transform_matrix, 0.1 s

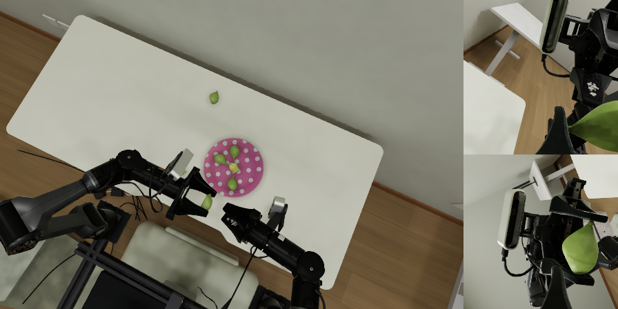R 214 -53 396, 10 98 -17, -42 -11 -90, 52. L 212 9 381, 3 -99 -10, -78 -9 61, 56. Camera 234 -54 1097, 16 8 -98, 46 -89 0
right matrix: 0.903 -0.418 0.103 0.214 -0.164 -0.112 0.980 -0.053 -0.398 -0.902 -0.169 0.396; gripper: 0.052
left matrix: 0.619 -0.785 0.032 0.212 -0.062 -0.090 -0.994 0.009 0.783 0.613 -0.105 0.381; gripper: 0.056

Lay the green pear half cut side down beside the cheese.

right matrix: 0.925 -0.379 0.026 0.216 -0.077 -0.120 0.990 -0.019 -0.372 -0.918 -0.141 0.389; gripper: 0.058
left matrix: 0.620 -0.784 0.032 0.212 -0.063 -0.090 -0.994 0.009 0.782 0.614 -0.105 0.380; gripper: 0.049
